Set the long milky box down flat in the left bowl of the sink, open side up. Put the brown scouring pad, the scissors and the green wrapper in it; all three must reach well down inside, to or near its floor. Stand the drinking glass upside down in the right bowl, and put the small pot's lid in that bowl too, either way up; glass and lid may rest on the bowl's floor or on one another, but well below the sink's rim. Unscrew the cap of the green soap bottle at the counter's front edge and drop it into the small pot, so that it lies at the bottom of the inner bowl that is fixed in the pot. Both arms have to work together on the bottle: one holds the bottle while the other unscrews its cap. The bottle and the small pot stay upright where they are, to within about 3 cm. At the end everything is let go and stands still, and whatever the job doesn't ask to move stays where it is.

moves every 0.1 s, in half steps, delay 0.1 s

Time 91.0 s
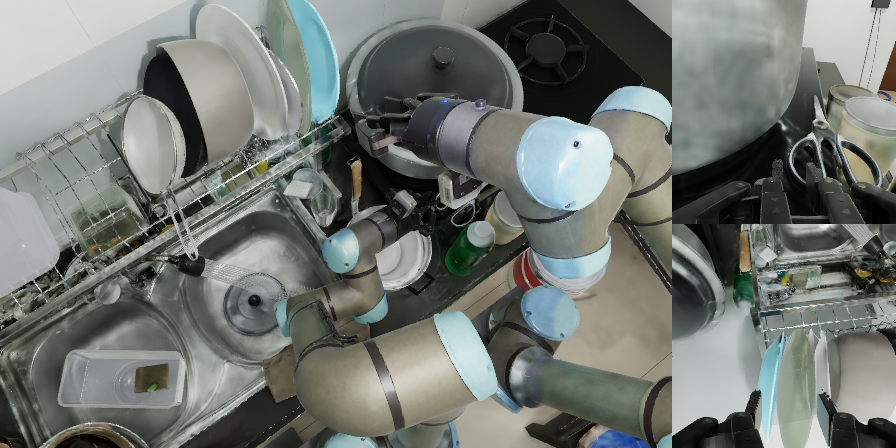C569 R507653352449563558418484446048 L550776374568547557566496425022

hold
L506502506500502500500
L513504510
L519506511500504500500
L517504510
L512504507
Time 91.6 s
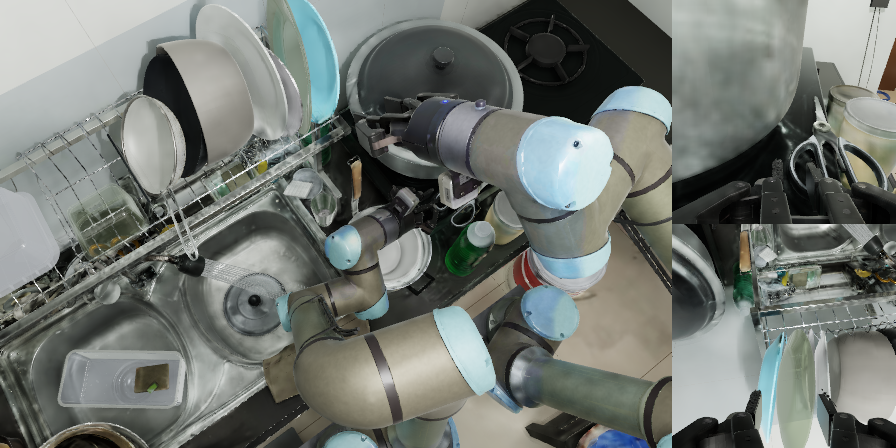C569 R507653352449563558418484446048 L552777375568547556565496424022

L510504506
L509506505
L510506506
L510506506
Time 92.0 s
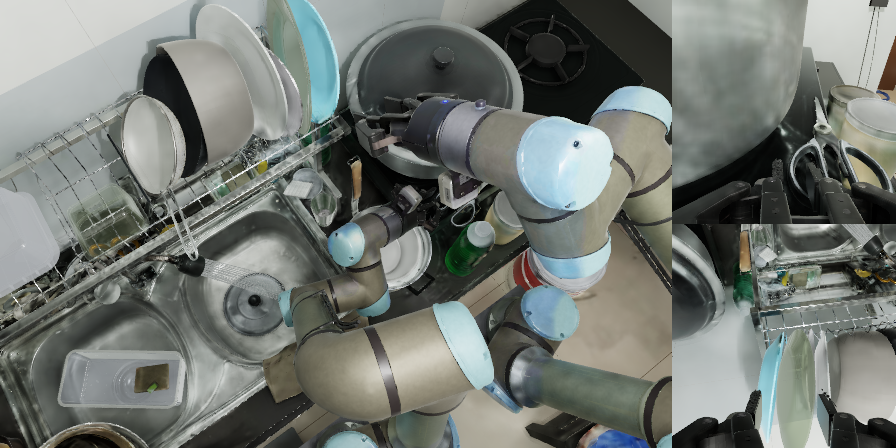C569 R507653352449563558418484446048 L554778377568547556565496424022

L510504506
L507504504
L507504504
L507504504
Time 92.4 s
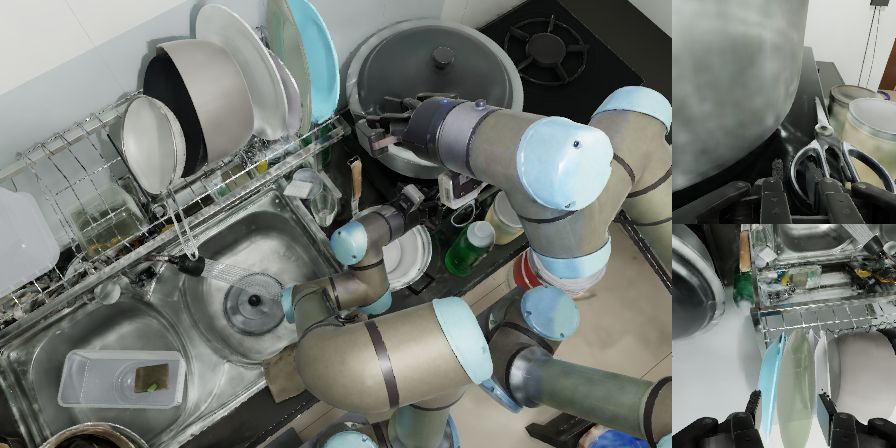C569 R507653352449563558418484446048 L555778378568547556565496424022

L507504504
L506504501
L506504501
L506502501
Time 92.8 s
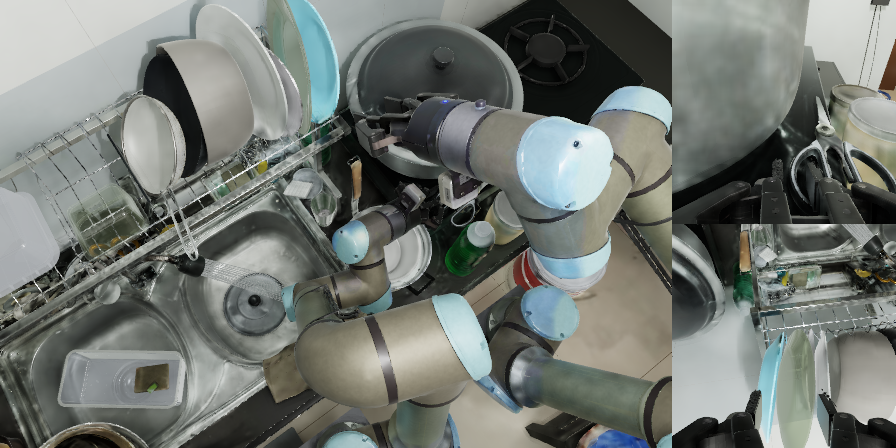C569 R507653352449563558418484446048 L556779378568547556565496424022

L505502503
L505502503
L507504504
L506504501
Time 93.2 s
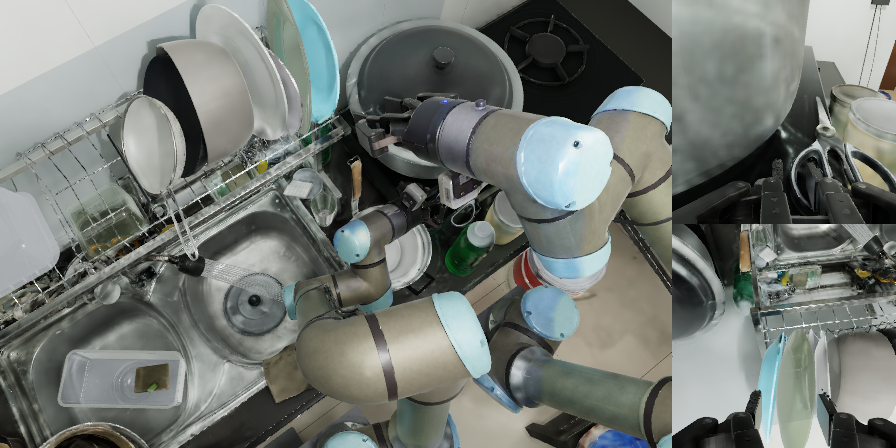C569 R507653352449563558418484446048 L556779379568547556565496424022

L506504501
L505502503
L507504504
L505502503
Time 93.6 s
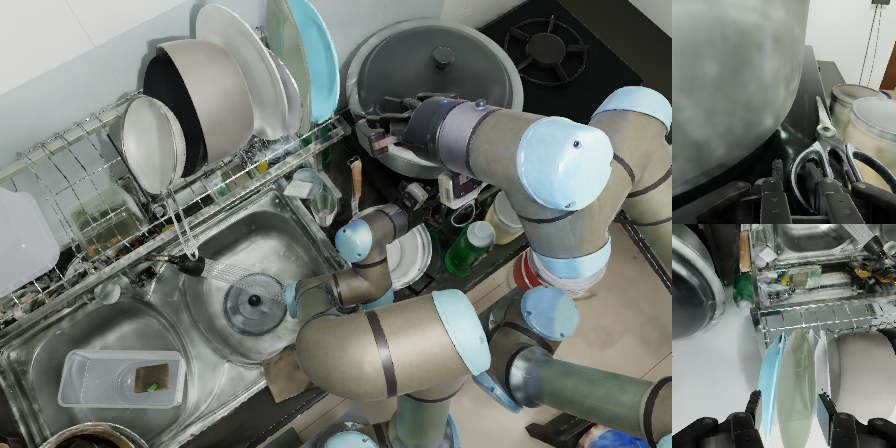C569 R507653352449563558418484446048 L557780379568547556565496424022

hold
hold
hold
hold
L501500498500502500478
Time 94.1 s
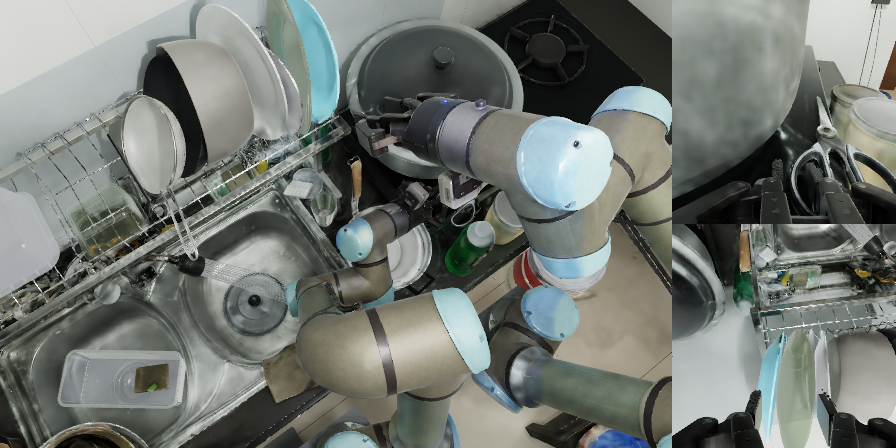C569 R507653352449563558418484446048 L558780380569547556565496424022

L500500500500502500478
L500498500500502500479
L497498501500500500490
L498498499500500500490
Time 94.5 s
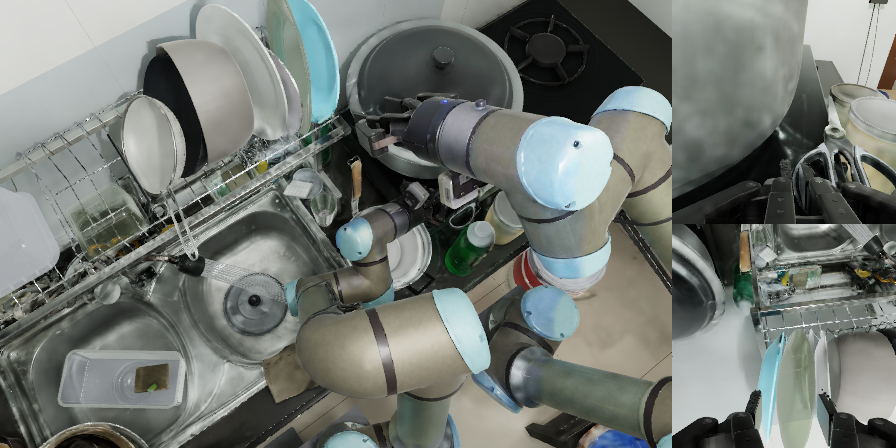C569 R507653352449563558418484446048 L558780380569547555564496423010

L498498499500500500490
hold
hold
hold
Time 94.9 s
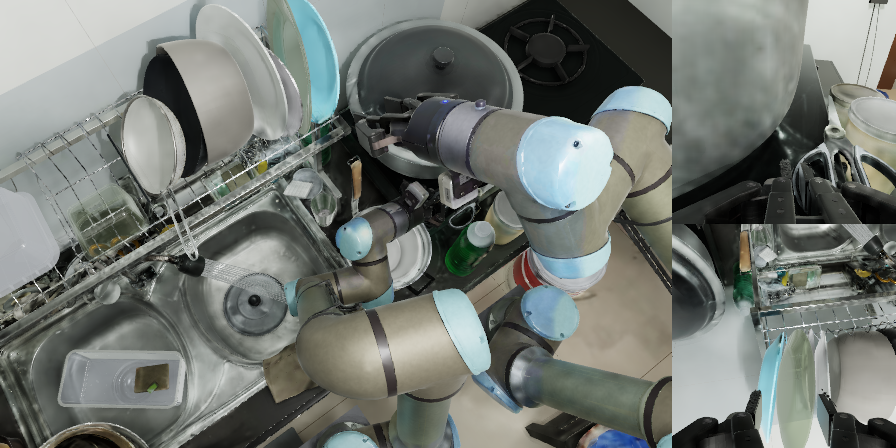C569 R507653352449563558418484446048 L558780379569547555564496423010

hold
L488498497
L476496493501498498490
L478496494
L479496492
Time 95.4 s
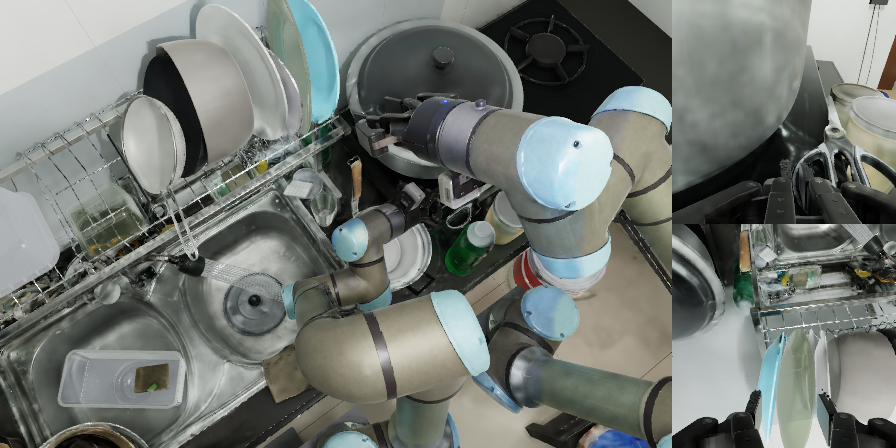C569 R507653352449563558418484446048 L555780379569546556564496424010

L479494492
L481494493
L482492492
L479492488498500499490
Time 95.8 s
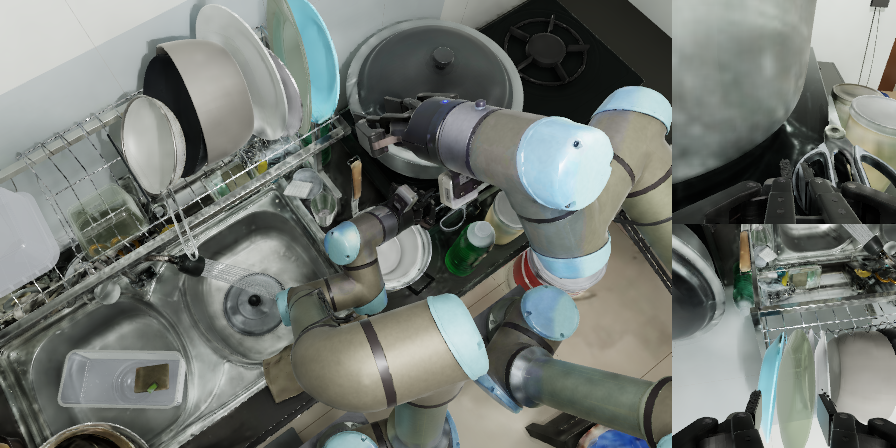C569 R507653352449563558418484446048 L552779377569546556564496424010

L481492489
L485492489
L485492489
L484490488
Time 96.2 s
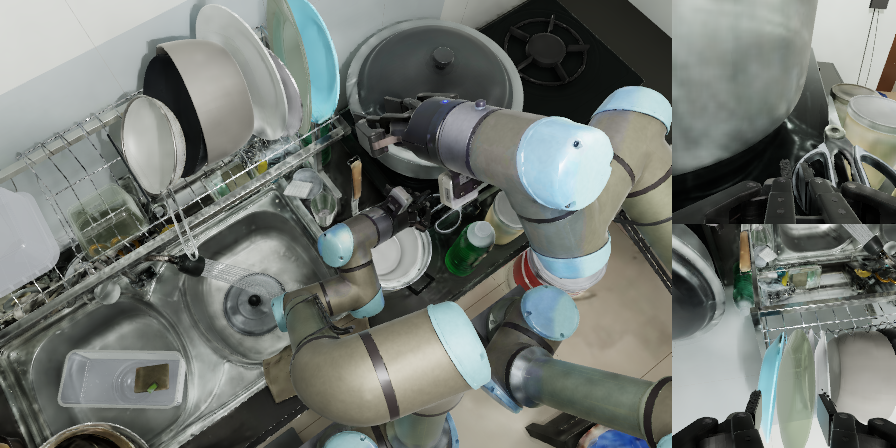C569 R507653352449563558418484446048 L549778375569546555564495424010

L486486485
L486484480
L490486485
L492486486
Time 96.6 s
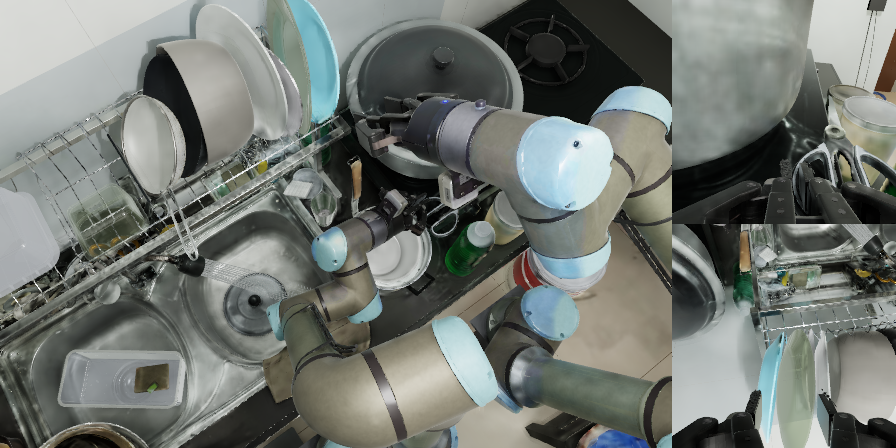C569 R507653352449563558418484446048 L546775372569546555564495424010

L493484484
L493486484
L496486484
L497482482502502501490
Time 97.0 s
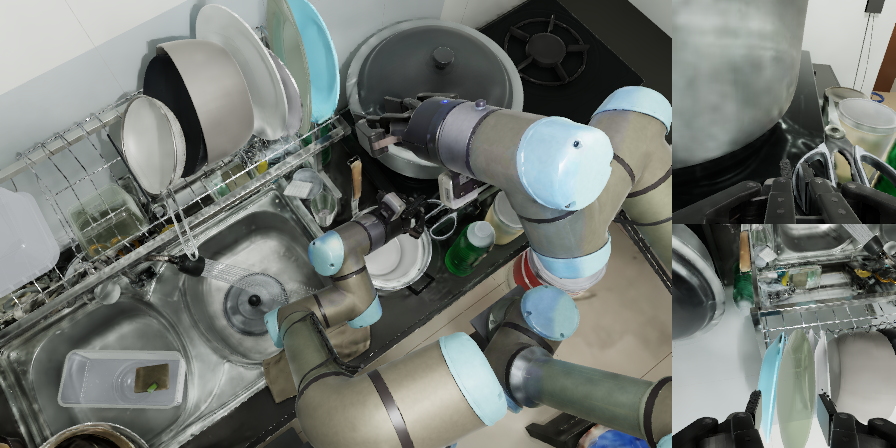C569 R507653352449563558418484446048 L545773370569546555564495424010

L497484485
L499492495
hold
hold
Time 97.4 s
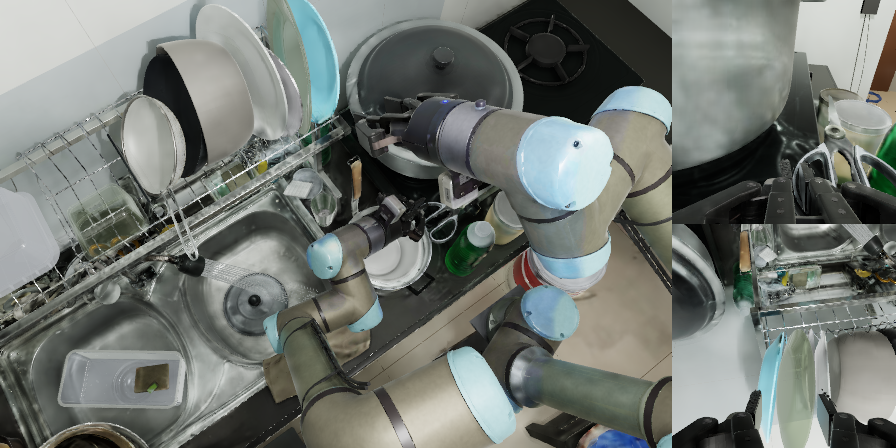C569 R507653352449563558418484446048 L544770368569546555564496423010

hold
L497496498
L490488497
L482474492501500503490
L475460488502500504490
L470448480506500506490
